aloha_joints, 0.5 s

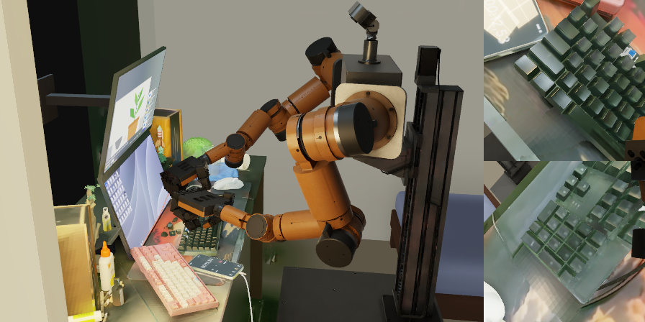R joints 147 -90 8 34 -48 -20 -52, 525 -6 28, -33 13 -93, -94 -3 33, 2, tips -99 -84 138, -89 -102 137, -46 -85 115, -37 -90 42, -19 -109 34. L joints -75 -111 -91 89 -137 -25 -18, 461 147 33, 11 -17 -98, 99 5 10, 16, tips -96 83 140, -83 95 136, -59 109 132, -37 91 43, -18 109 35. Camera 83 1768 873, 13 -93 -34, -99 -14 0
[-1.305, -1.946, -1.593, 1.551, -2.388, -0.439, -0.312, 0.11, -0.096, 0.083, 0.140, -0.083, 0.095, 0.136, -0.059, 0.109, 0.132, -0.037, 0.091, 0.043, -0.018, 0.109, 0.035, 2.572, -1.575, 0.140, 0.588, -0.829, -0.352, -0.913, 0.01, -0.099, -0.084, 0.138, -0.089, -0.102, 0.137, -0.046, -0.085, 0.115, -0.037, -0.090, 0.042, -0.019, -0.109, 0.034]

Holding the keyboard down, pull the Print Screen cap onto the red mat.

[-1.305, -1.946, -1.593, 1.551, -2.388, -0.439, -0.312, 0.10, -0.096, 0.083, 0.140, -0.083, 0.095, 0.137, -0.058, 0.109, 0.133, -0.037, 0.091, 0.042, -0.019, 0.109, 0.034, 2.576, -1.585, 0.139, 0.640, -0.738, -0.446, -1.030, 0.00, -0.099, -0.084, 0.138, -0.089, -0.102, 0.137, -0.046, -0.085, 0.115, -0.037, -0.090, 0.042, -0.019, -0.109, 0.035]
